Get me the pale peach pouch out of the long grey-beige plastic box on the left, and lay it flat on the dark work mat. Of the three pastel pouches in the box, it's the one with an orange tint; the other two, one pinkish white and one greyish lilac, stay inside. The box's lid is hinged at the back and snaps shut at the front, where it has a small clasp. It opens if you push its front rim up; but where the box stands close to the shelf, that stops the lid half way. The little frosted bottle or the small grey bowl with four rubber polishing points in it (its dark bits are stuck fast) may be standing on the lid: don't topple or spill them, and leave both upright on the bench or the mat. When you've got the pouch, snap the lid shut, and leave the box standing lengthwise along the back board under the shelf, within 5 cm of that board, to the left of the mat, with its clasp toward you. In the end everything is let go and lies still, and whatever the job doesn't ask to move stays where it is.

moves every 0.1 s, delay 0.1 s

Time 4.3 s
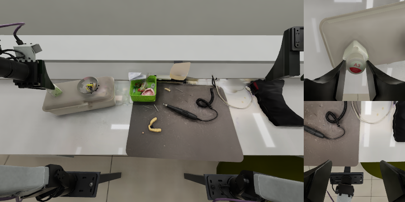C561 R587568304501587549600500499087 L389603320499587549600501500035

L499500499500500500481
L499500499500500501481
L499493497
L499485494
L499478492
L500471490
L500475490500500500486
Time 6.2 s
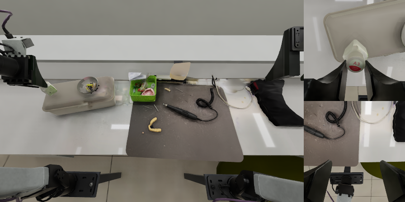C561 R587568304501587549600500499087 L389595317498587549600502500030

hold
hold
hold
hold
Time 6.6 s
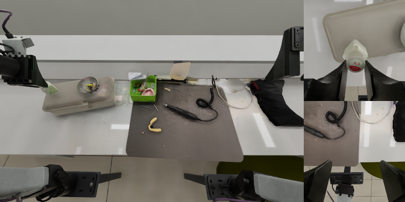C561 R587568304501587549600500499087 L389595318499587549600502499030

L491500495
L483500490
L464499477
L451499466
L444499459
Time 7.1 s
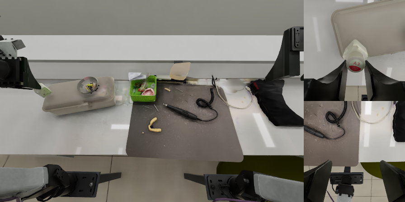C561 R587568304501587549600500499087 L378595312497587549600501503030

L444498458499504500490
L449501461499506500490
L451508464498507498490
L460524469497508496490
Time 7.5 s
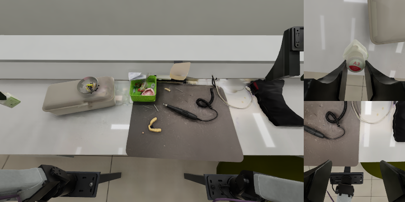C561 R587568304501587549600500499087 L357591297492585552600506506030

L467534474496507495490
L481548483497507495490
L489557490498506495490
L497568496499505495490
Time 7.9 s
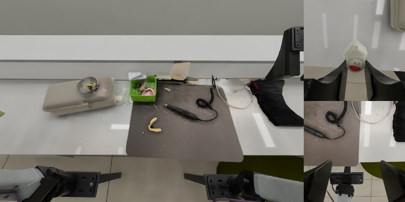C561 R587568304501587549600500499087 L347599289495586550600504503030

L498575501499504496490
L497568504500503498490
L496558505
L495546506
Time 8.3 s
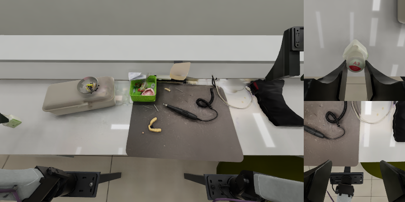C561 R587568304501587549600500499087 L348617288499587549600501500030

L497539505
L499534503
L502530502500501497490
L504526501499500496490
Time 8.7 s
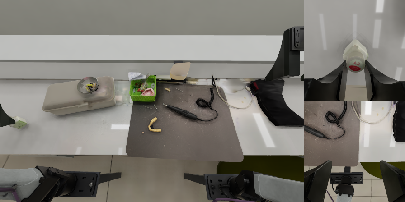C561 R587568304501587549600500499087 L346622289496586550600505500030

L506523499499500496490
L508522498499500495490
L509522498498500495490
L508520498498500495490
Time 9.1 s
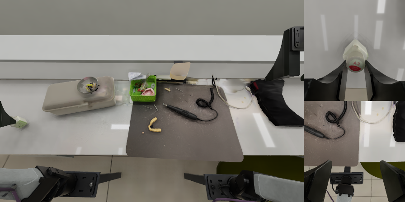C561 R587568304501587549600500499087 L345623290495586551600505500030

L508520498498500495490
L508518498498500495490
L506512499499500496490
L503504500
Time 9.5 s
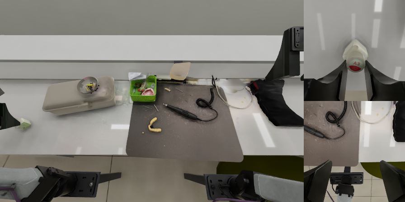C561 R587568304501587549600500499087 L346627289498587550600502500030

L503504500
L503504500
L503504500
L503504500
L503504500
L503504499500500498538
L503504499500500498538
L502503499499500499527
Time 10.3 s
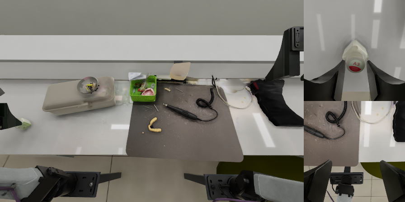C561 R587568304501587549600500499087 L347629289501587550600500499066

L498495500
L496492500
L496492500
L496492500
L496485500
L496478500
L499458502
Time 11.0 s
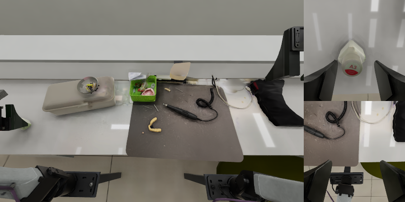C561 R587568304501587549600500499087 L347629289501587550600499499067

L503441503
L516427507
L530423511
L546429514497500498500
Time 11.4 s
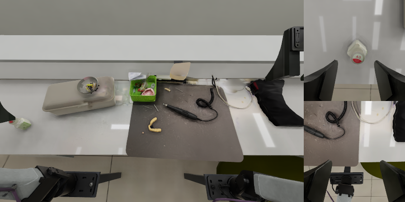C561 R587568304501587549600500499087 L347610294496585553600505499067

L553435514496499496500
L558449513494497493500
L561460513493497490500
L567478515491496486467
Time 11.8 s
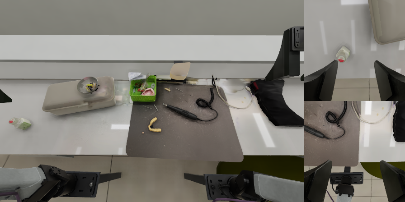C561 R587568304501587549600500499087 L363592303501585553600502495067

L571491517490496483467
L575502520489496481480
L575507523489496480500
L573511526489496480500
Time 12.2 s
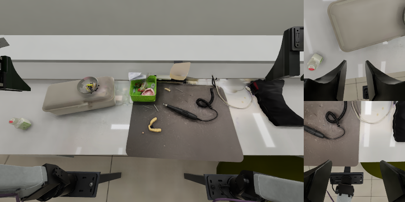C561 R587568304501587549600500499087 L386591312516587546599485494034

L573514529489495478500
L565518531491495480500
L558520532493495482500
L537520529497496488500
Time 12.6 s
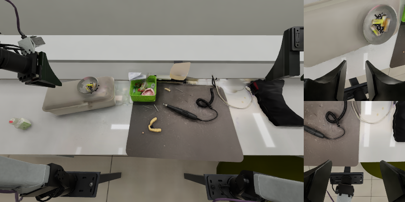C561 R587568304501587549600500499087 L408597320533587536594466497034

L521520525499496492500
L509516516499497495500
L505512509499498497500
L505509505
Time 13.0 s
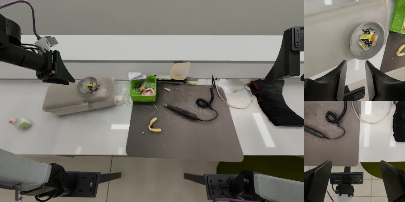C561 R587568304501587549600500499087 L412600326536586537592462500034

L505508503
L505509502
L505509502
L504508501
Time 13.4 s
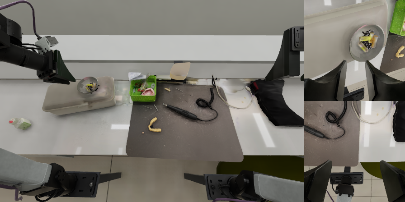C561 R587568304501587549600500499087 L413601326536585538592461500034

L502506501
L501502500
hold
hold
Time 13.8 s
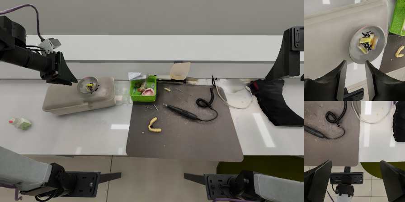C561 R587568304501587549600500499087 L413602327537585537592460500034

hold
L501502500
L502505501
L503513502
L504518504
L503522504
L501523506
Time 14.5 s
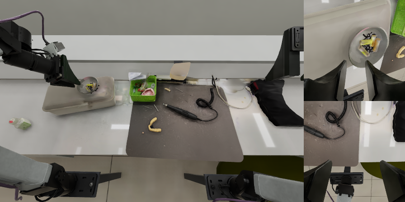C561 R587568304501587549600500499087 L415607326538586535591459500034

L499519507
L497514507
L497506506
L497502505
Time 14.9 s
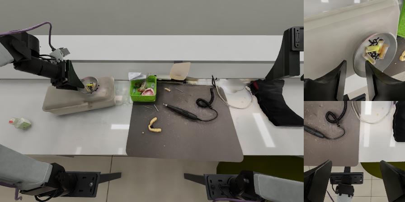C561 R587568304501587549600500499087 L415612327538585536591459501034

L498502503
L498502502
L498502501
L498502501
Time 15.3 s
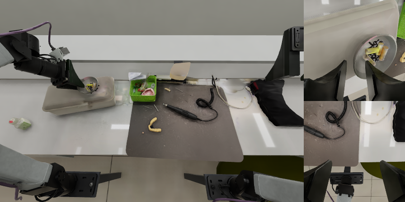C561 R587568304501587549600500499087 L415612328538585537591459500033

L498502501
L498502501
L499502501
L499502501
L499502500
L499501500
L499502500
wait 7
L499501500500500500467
L499501500500500501467
L500499499499500500484
L498500498499500502492
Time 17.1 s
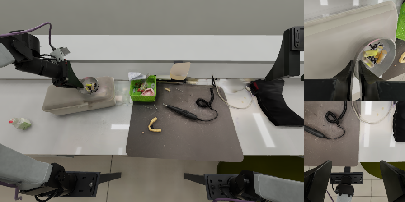C561 R587568304501587549600500499087 L415613328539584537591458500009

L498500498499500502492
L497500498499500502492
L498492495
L498485493
L498477491
L498470488
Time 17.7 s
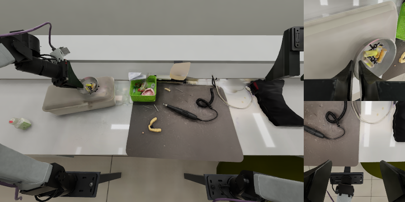C561 R587568304501587549600500499087 L415613328539584537591458500009

L497471490
L498474490
L498476491
L498477492
